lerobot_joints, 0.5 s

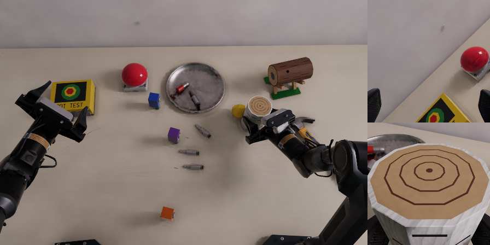R joints -12 115 -31 -34 -57 7, 405 -227 65, 82 42 -39, 46 -89 0, 70. L joints 11 73 -32 57 -28 -6, 366 290 248, 94 -21 -28, -34 -70 -62, 97. Camera 1 1 876, 43 0 -90, -2 -100 0
{"right_j1.pos": -11.8, "right_j2.pos": 115.3, "right_j3.pos": -31.0, "right_j4.pos": -34.3, "right_j5.pos": -57.2, "right_j6.pos": 6.6, "right_grip.pos": 70, "left_j1.pos": 10.8, "left_j2.pos": 73.2, "left_j3.pos": -31.6, "left_j4.pos": 56.7, "left_j5.pos": -28.4, "left_j6.pos": -5.7, "left_grip.pos": 97}

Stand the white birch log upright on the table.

{"right_j1.pos": -6.7, "right_j2.pos": 109.3, "right_j3.pos": -41.9, "right_j4.pos": -24.0, "right_j5.pos": -35.0, "right_j6.pos": 15.7, "right_grip.pos": 50, "left_j1.pos": 10.8, "left_j2.pos": 67.0, "left_j3.pos": -27.4, "left_j4.pos": 54.6, "left_j5.pos": -37.4, "left_j6.pos": 11.4, "left_grip.pos": 98}
